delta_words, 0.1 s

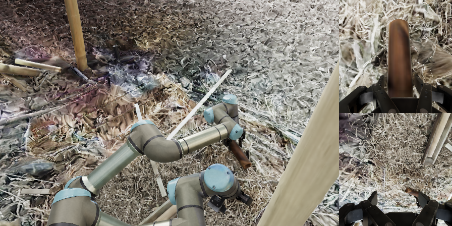R 239 939 569, 34 86 37, -75 1 66, 88. L 376 1283 1069, 19 94 -28, -93 8 -35, 67. Camera 1352, 0 69 73, 100 0 0

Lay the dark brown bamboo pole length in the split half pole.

L right 1 down 3 near 1 tipaway 0 close 1
